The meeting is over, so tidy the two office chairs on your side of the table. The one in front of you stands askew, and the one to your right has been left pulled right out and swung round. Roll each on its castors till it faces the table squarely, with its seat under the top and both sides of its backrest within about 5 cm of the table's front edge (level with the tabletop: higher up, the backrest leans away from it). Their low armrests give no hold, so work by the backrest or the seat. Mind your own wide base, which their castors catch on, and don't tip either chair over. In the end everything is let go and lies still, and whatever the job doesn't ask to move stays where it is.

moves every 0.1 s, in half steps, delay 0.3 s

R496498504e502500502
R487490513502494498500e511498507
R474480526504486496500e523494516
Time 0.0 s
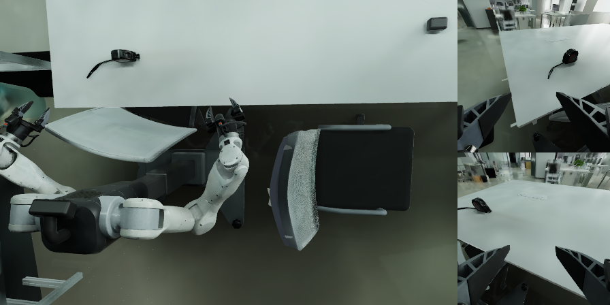C603 R442789255469557576592500538080e421779145 L244791256533556576592499461080e272783152

R461468539508480493500e534490525
R447460546508474493500e545484533
R438456549507468489500e555476540
R430452550507464485500e562468545
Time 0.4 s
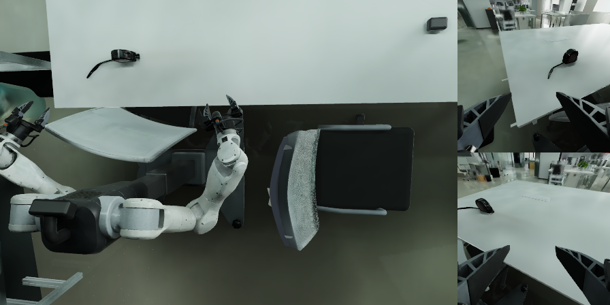C603 R438787258465556575590498544080e424778147 L244791256533556576592499461080e272783152

R425452546507462483500e568460549
R423456538505460482500e570448553
R426466528500460480500e574436552
R433476517498460476500e574424552
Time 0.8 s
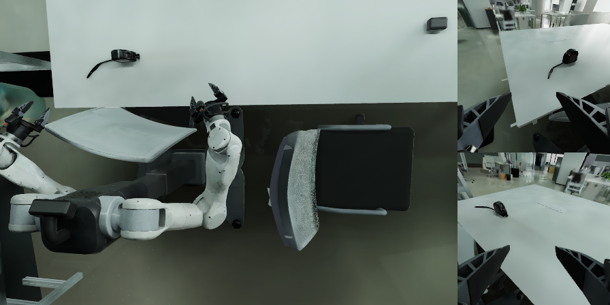C603 R424780267452556568577490563080e434773155 L244791256533556576592499461080e272783152

R448488504494462474500e572412549
R467500492490468471500e567400543
R493510485486472469500e561388535
R518516475483478467500e554380526
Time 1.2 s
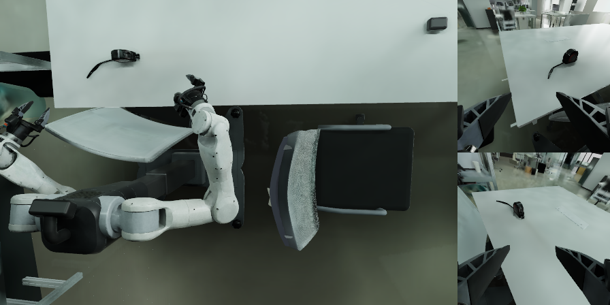C603 R408775271442563551554483582080e448760164 L244791256533556576592499461080e272783152

R552520470481488465500e545370515
R579522460477494466500e536364501
R609516454477504466500e523362488
R635502452479514465500e512362473
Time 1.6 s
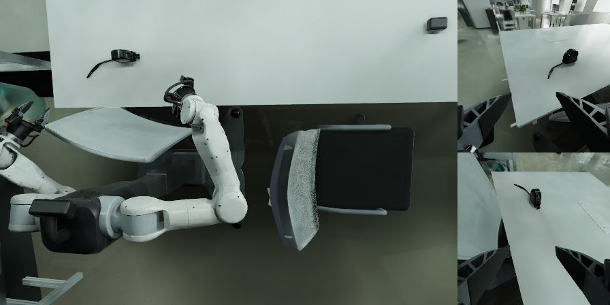C603 R405780266447579531534486593080e459739170 L244791256533556576592499461080e272783152

R654494438477522468500e499366462
R667482427480530471500e488370449
R676464420486538473500e475376436
R677450408490544475500e464388427
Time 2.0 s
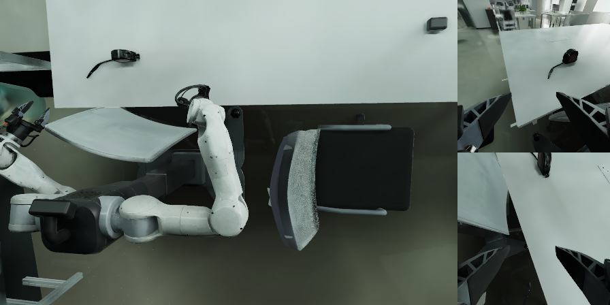C603 R425784255465592517536496593080e463713168 L244791256533556576592499461080e272783152

R673440396492550479500e456400419
R662432387497554482500e447414416
R647430376501556484500e439426412
R630428370505556486500e433438413
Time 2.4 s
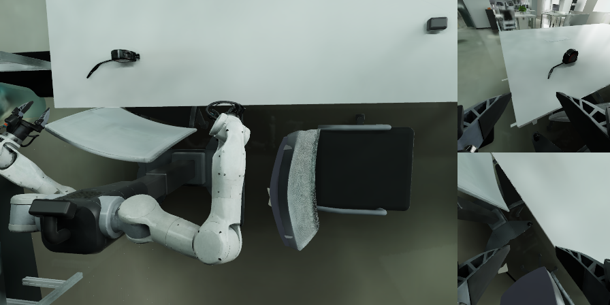C603 R458780236484598511559500581080e458691156 L244791256533556576592499461080e272783152

R612432367509554489500e431450415
R594438366511552491500e430462421
R576444370511550491500e432474427
R559452379513546493500e437482435
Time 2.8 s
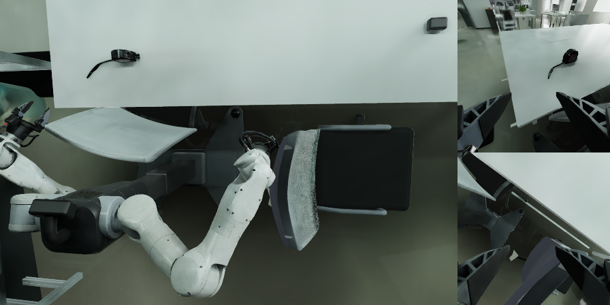C603 R484769211497599515585495553080e447677140 L244791256533556576592499461080e272783152

R544462392514540495500e442488444
R531470405512534497500e450494454
R522476424510528497500e459498463
R514484445508520497500e470498474
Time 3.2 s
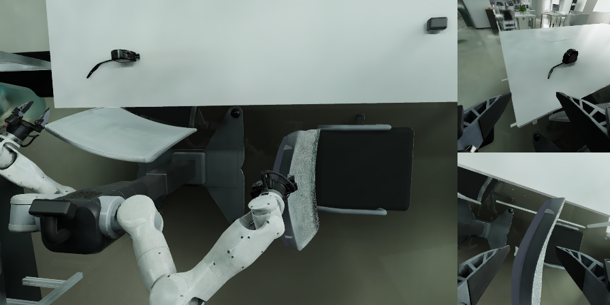C603 R498760186507597522597489522080e435672127 L244791256533556576592499461080e272783152

R508490469506512498500e481500485
R503494488e491500493
hold
hold
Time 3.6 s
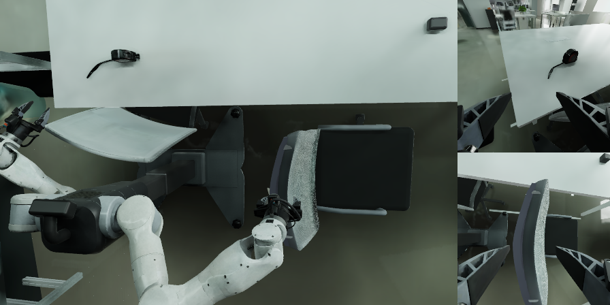C603 R502756173512596526599486504080e428671121 L244791256533556576592499461080e272783152

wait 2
R500512500
R502526498
R500532500
R498532502
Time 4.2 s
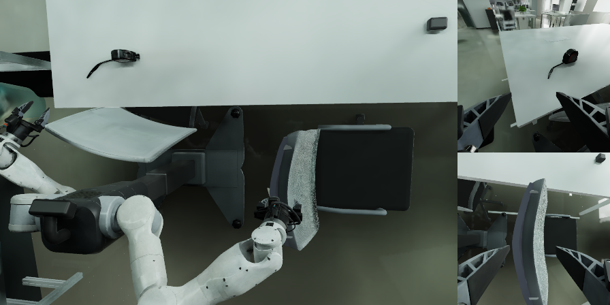C603 R502756172513596526599486503080e427672120 L244791256533556576592499461080e272783152

R500530502
R500532502
R500532502498498500500
R498526502
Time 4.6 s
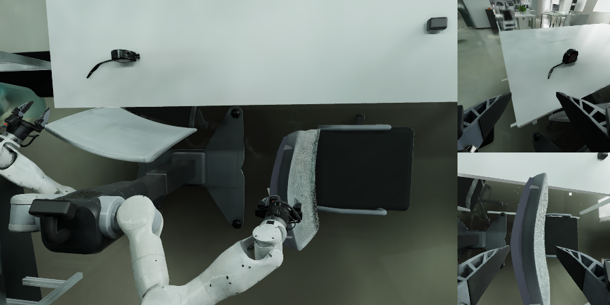C603 R502761171513596526599486502080e429673119 L244791256533556576592499461080e272783152

R500526504
R502528504
R500532506
R501532508
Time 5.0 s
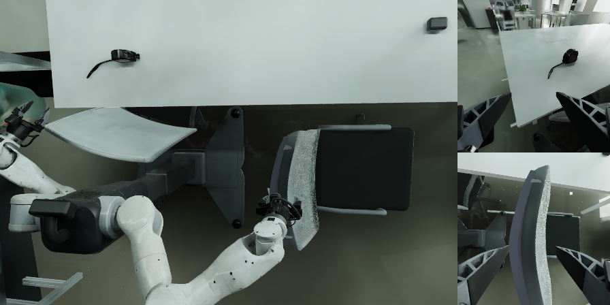C603 R502767171513596526599486503080e431675119 L244791256533556576592499461080e272783152

R501532508
R501530508
R502530506
R502526506
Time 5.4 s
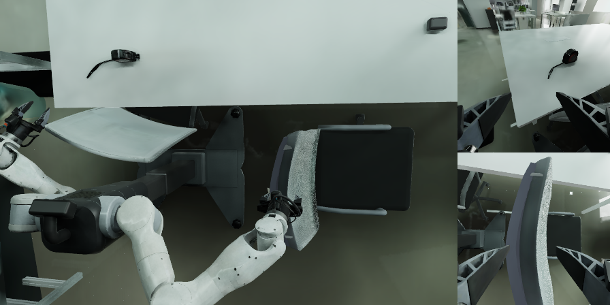C603 R503772172513596526599486503080e433677120 L244791256533556576592499461080e272783152

R502522506
R503520508
R502520506
R502518506
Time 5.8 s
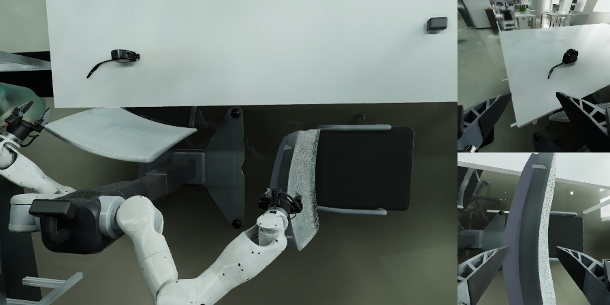C603 R503778173513596526599486503080e436680120 L244791256533556576592499461080e272783152

R504516504
R504516504
R502514504
R502512506
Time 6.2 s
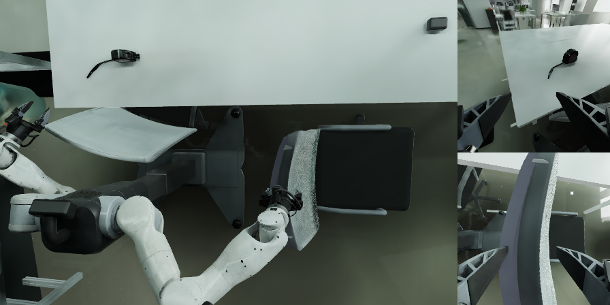C603 R504781174513596526599486503080e438681121 L244791256533556576592499461080e272783152

R502510504
R502510502
R502510502
R502510504
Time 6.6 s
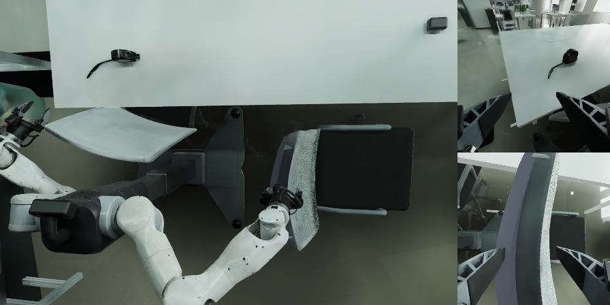C603 R504784175513596526599486503080e439682121 L244791256533556576592499461080e272783152

R502512504
R502512502
R502510502
R502510504
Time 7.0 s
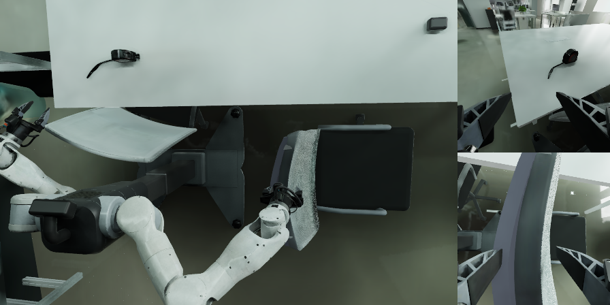C603 R504786175513596526599486503080e440683121 L244791256533556576592499461080e272783152

R502510504
R502510504
R502506502
R502502502498500500460
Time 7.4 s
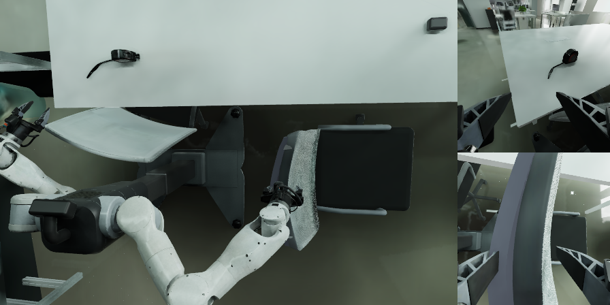C603 R504788176513596526599486503080e441684122 L244791256533556576592499461080e272783152

R502500500498500500460
R502500500500500500460
R502500500500500500460
R496502500500498502464
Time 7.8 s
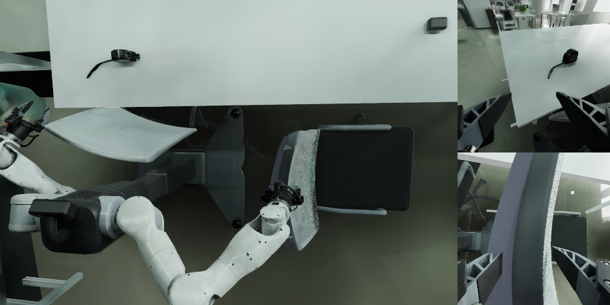C603 R504789176513596525599486503057e442685122 L244791256533556576592499461080e272783152

R494502500500498502472
R496502500500500502474
R496502500500500500475
R496502500500500500475
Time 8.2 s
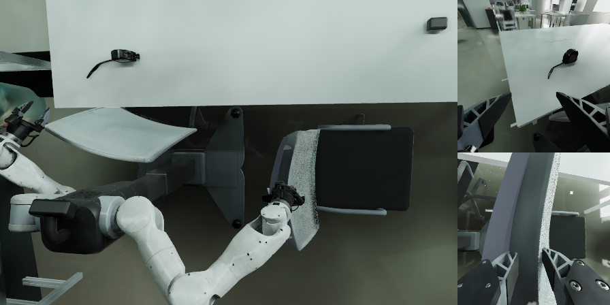C603 R506788176514596525599485503027e442685122 L244791256533556576592499461080e272783152

R496502500
hold
hold
hold
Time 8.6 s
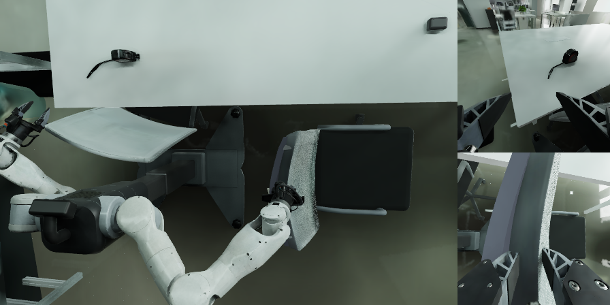C603 R505788176514596525599485503026e441685122 L244791256533556576592499461080e272783152

hold
R488502495498496502490
R479502488498492500490
R471502484498490500490
R469502482498492502490
R479502488
R481502485498494502490
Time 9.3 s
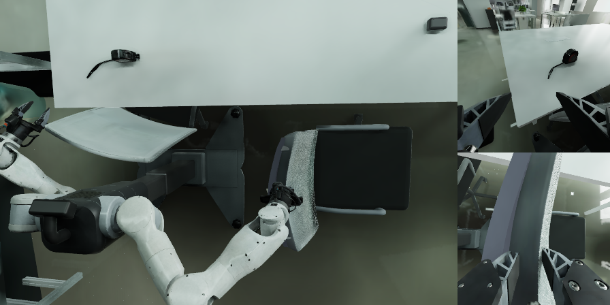C603 R503788175513596525599485506026e440684122 L244791256533556576592499461080e272783152

R477502482498490500490
R472502478496490500490
R470502478496490500490
R470502478496490500490
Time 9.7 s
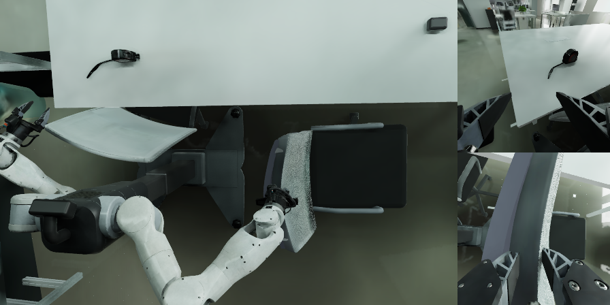C603 R499788173512596526598485511026e438682120 L244791256533556576592499461080e272783152

R470502478498490502490
R472502478498490502490
R474502478496490500490
R472504478496490500490
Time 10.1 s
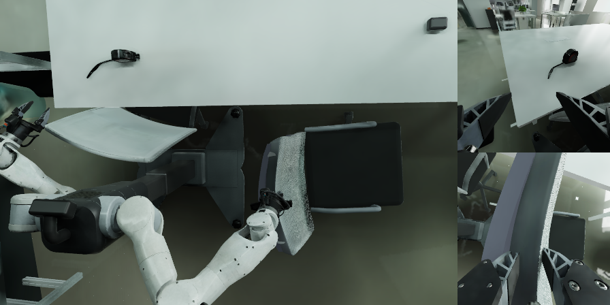C603 R494788169511596525597485518026e434680118 L244791256533556576592499461080e272783152

R472502476496488500490
R474502476496488500490
R474502476498488502490
R474502476498488502490
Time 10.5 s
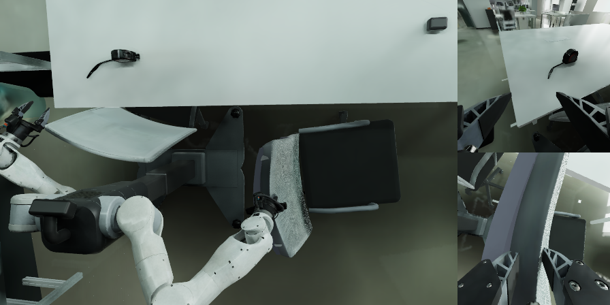C603 R490788166509597524596485525026e431678117 L244791256533556576592499461080e272783152

R472502474496488500490
R472504476496488500490
R481504483498492500490
R483502481498492500490
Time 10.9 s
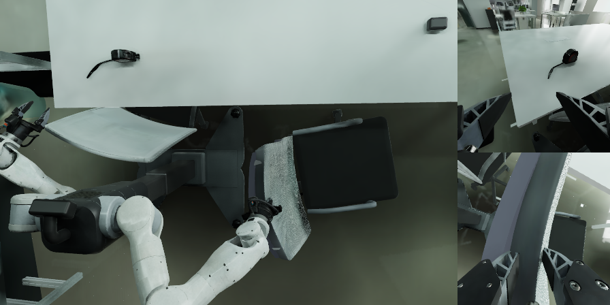C603 R485788162507597524593485533026e427676116 L244791256533556576592499461080e272783152

R478502478496488500490
R474502472496486500490
R474502472496486500490
R474502474496488500490
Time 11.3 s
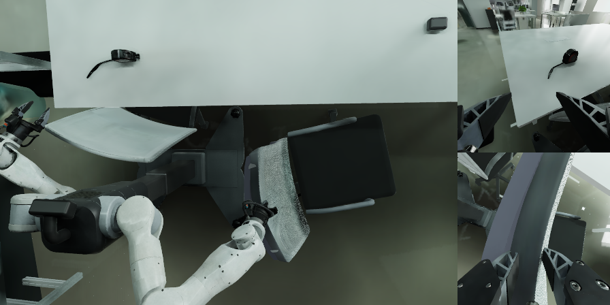C603 R482788159507597523591484539027e424675115 L244791256533556576592499461080e272783152

R476504474496488500490
R482504479498490500490
R482502477498488500490
R480502473496486500490
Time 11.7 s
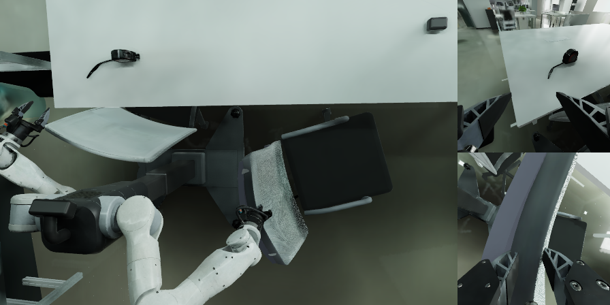C603 R478788154505597522587484547027e421673114 L244791256533556576592499461080e272783152

R478502472496486500490
R478502472496486500490
R478504470496484500490
R480504473498486500490
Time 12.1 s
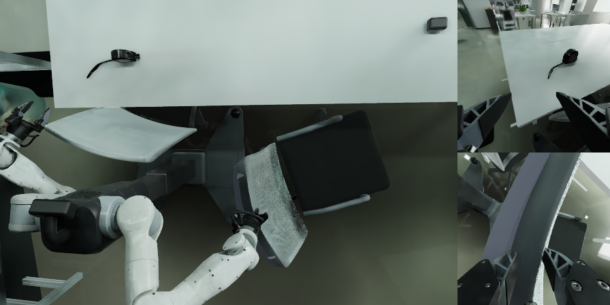C603 R475788150504598521583484554028e418672113 L244791256533556576592499461080e272783152

R482502473498486500490
R484502471496484500490
R484502469496484500490
R484504469498484498490
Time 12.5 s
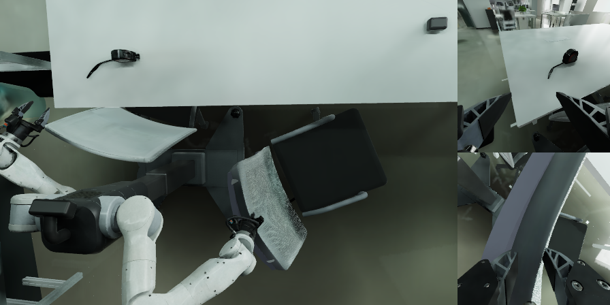C603 R472788145503598520577485562029e415671112 L244791256533556576592499461080e272783152

R483504467498484498490
R488502479498490500490
R490502479498488500490
R492504473496484498490
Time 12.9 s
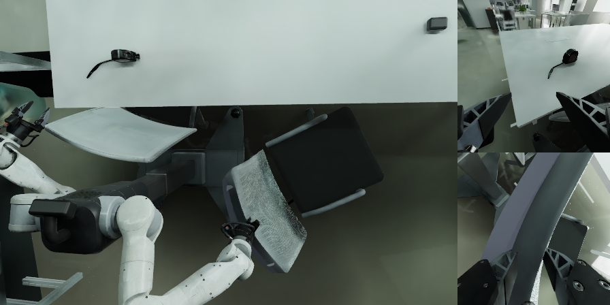C603 R469788140502598519569485571030e412671111 L244791256533556576592499461080e272783152

R491502465496482498490
R491502463496482500490
R491502467498484500490
R494504468498484498490
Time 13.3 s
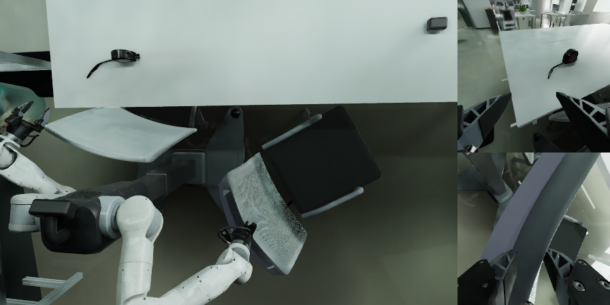C603 R468788136502598518562485577031e409672110 L244791256533556576592499461080e272783152

R495504466498484498490
R497502464498482498490
R495502464498482498490
R496504468498486498490
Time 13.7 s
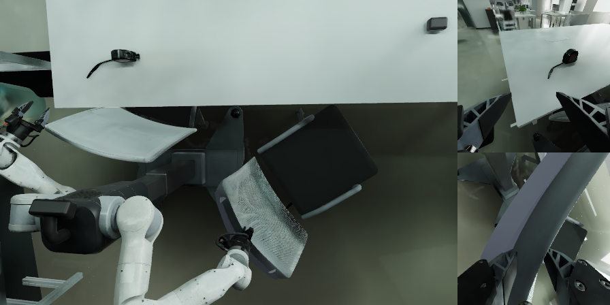C603 R467788130501599517553485584032e406673108 L244791256533556576592499461080e272783152

R500504470498486498490
R504504468498482498490
R503502466498482498490
R503502466498482498490
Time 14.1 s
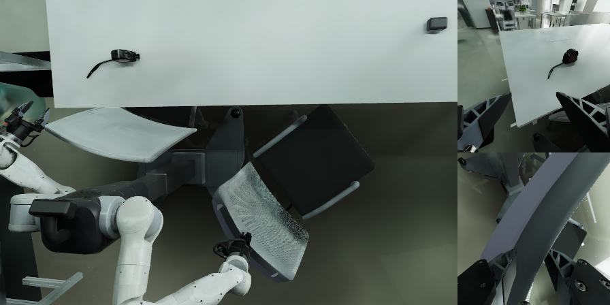C603 R466788124501599516542485590033e403677105 L244791256533556576592499461080e272783152

R502504470498484498490
R508504473498484496490e504502500
R512502475498484496490e512498503
R512502473496486498490
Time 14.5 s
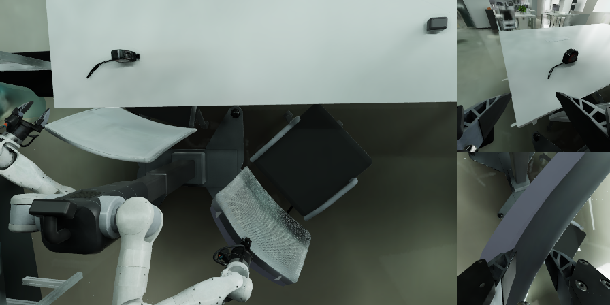C603 R467788119501599515531485594034e401680103 L244791256533556576592499461080e272783152

R510502471496486500490
R510502473496486498490
R510504477498488498490e519488509
R507504483500492500490e526474520
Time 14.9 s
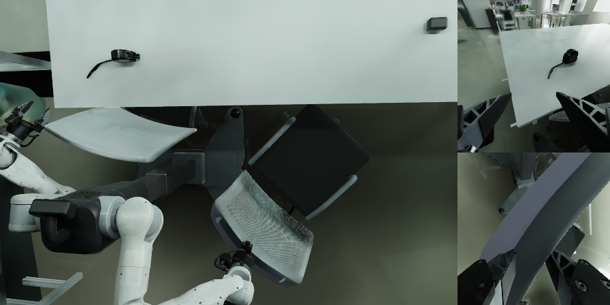C603 R470788115502599515522485596034e402680102 L244791256533556576592499461080e272783152

R507502483496494500490
R507502483494492500490
R509502483496492498490e523484514
R511502483496492498490e528478520
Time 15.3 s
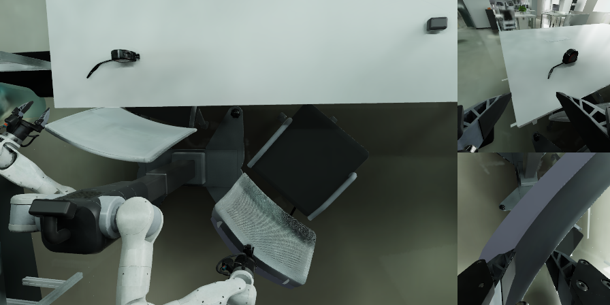C603 R472788113503599516515484597034e404680103 L244791256533556576592499461080e272783152

R507502483496492500490
R507502483496492500490
R507502483496492500490e528482520
R507502485496492500490e534476527
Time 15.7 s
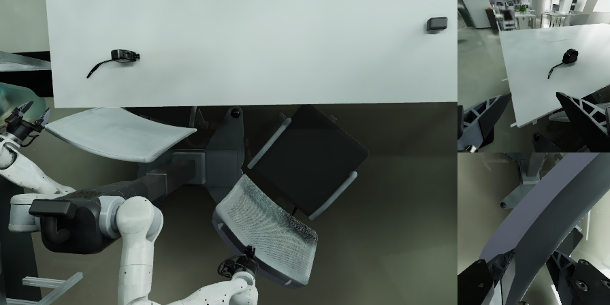C603 R474789112503599516511484598035e408677106 L244791256533556576592499461080e272783152

R507502485494492500490
R507502485496492500490
R507502485496492500490e523488518
R507502485496494500490e528484524
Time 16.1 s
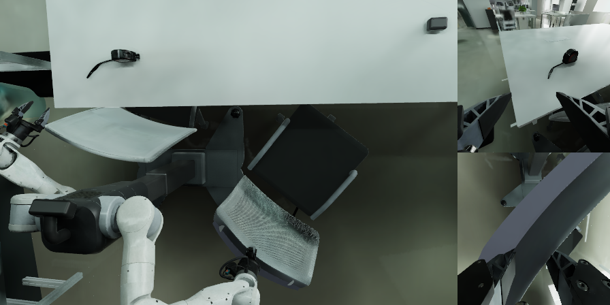C603 R475789110504599516506484598035e412675109 L244791256533556576592499461080e272783152

R505502486496492500490
R507502485496492500490
R503502488496494500490e519492517
R501502490e517490517
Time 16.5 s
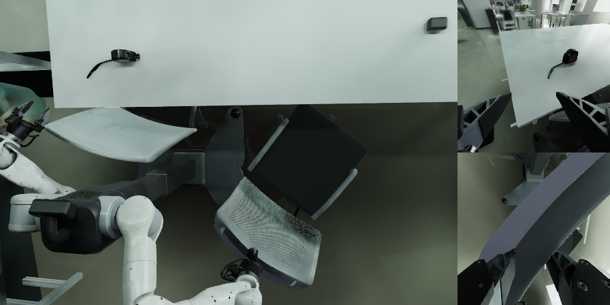C603 R477789109504599516503484599035e415673111 L244791256533556576592499461080e272783152

R497502490
R499502492
R497502492
R497502492
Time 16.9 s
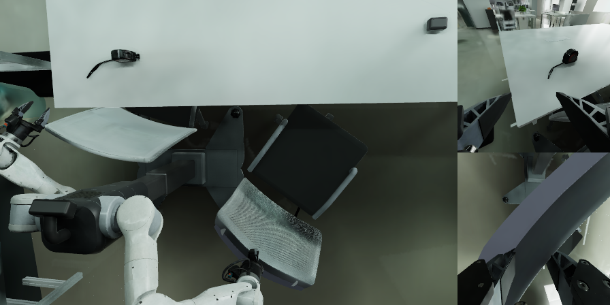C603 R478789109504599516501484599035e417672113 L244791256533556576592499461080e272783152

R497502492
R497502492
R497502492
R497502492
R497502492
R497502492
R497502492
R497502492
R510502495496496500490
R522502498496492498490
R530500504498490496490
R527502506500490496490e525500514
R527502512500490496490e525498518
R527502518498490496490
